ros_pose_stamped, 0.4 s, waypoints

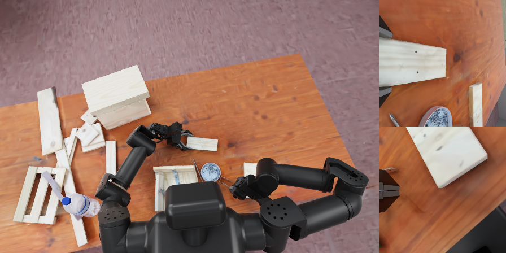R 186 -189 44, 16 20 -97, -78 62 0, 1. L 440 -9 18, -15 -81 -57, -98 19 -1, 64. Camera -10 0 1226, 41 -1 -91, -7 -100 -2
right_pose: {position: {x: 0.1864, y: -0.1887, z: 0.0444}, orientation: {x: -0.431, y: 0.893, z: 0.057, w: 0.117}}
right_gripper: {position: 0.0015}
left_pose: {position: {x: 0.4398, y: -0.0092, z: 0.0183}, orientation: {x: 0.564, y: -0.683, z: 0.297, w: 0.356}}
left_gripper: {position: 0.0641}

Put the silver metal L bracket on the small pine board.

right_pose: {position: {x: 0.2045, y: -0.1707, z: 0.0670}, orientation: {x: -0.273, y: 0.949, z: 0.156, w: 0.026}}
right_gripper: {position: 0.0000}
left_pose: {position: {x: 0.4398, y: -0.0092, z: 0.0183}, orientation: {x: 0.564, y: -0.683, z: 0.298, w: 0.356}}
left_gripper: {position: 0.0235}
